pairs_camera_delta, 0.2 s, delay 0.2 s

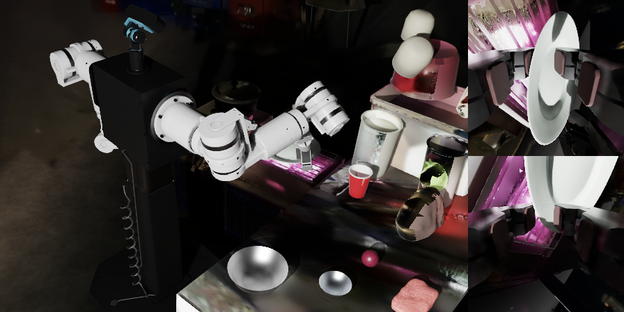R 329 15 2407, 17 18 97, -1 -98 18, 38. L 149 -66 2521, 74 23 63, 55 -75 -37, 38. Base. Camera 1579, 0 -83 -56

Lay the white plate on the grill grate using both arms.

R: position x=-10 y=+16 z=-39 rotation rx=+0.0 ry=+0.1 rz=+0.2 grip=+1 | L: position x=-38 y=+3 z=-20 rotation rx=+0.1 ry=-0.3 rz=+0.2 grip=+1 | base forward=+0 left=+0 turn_left=+0.0
